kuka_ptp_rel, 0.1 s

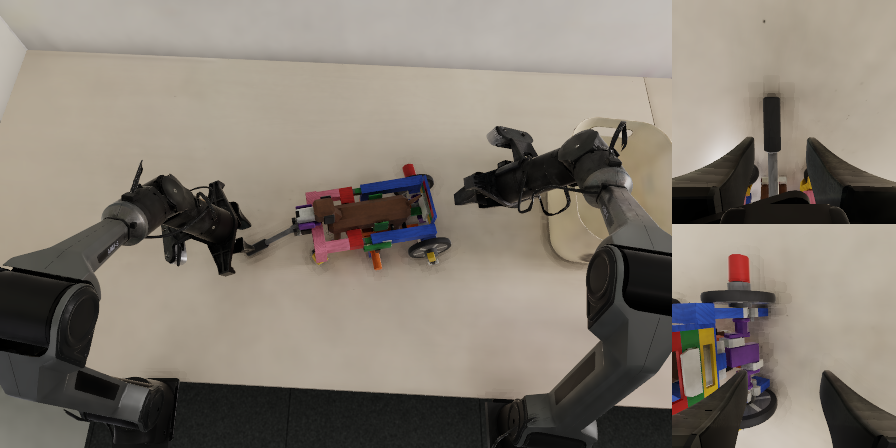R joints -8 112 -73 38 60 -37, 373 -226 91, 7 51 -86, 17 -85 -49, 52. L joints -11 97 -47 -36 40 -83, 286 178 66, 11 -38 -92, 97 24 2, 38. Camera -3 0 878, 37 2 -93, 6 -100 0

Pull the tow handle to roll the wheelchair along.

R: GRIP(51.0)
L: PTP_REL {A1 -0.03, A2 0.04, A3 -0.02, A4 0.05, A5 -0.03, A6 -0.08}
L: GRIP(39.6)
